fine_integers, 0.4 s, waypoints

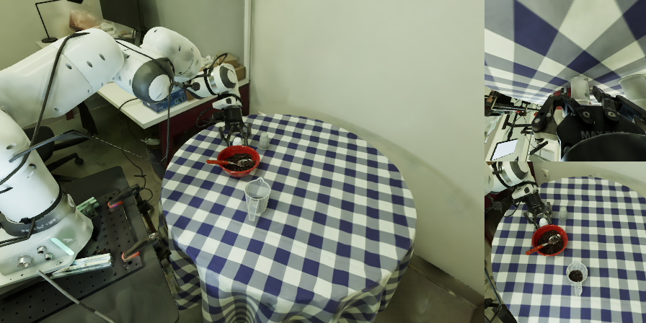R 629 147 27, -22 -63 -75, 95 -31 -1, 65. Camera 194 -562 672, 41 64 -65, 84 -54 0
62906,14708,2651,21063,15324,-8148,6475

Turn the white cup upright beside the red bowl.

62612,14824,3026,21020,15375,-8003,1339
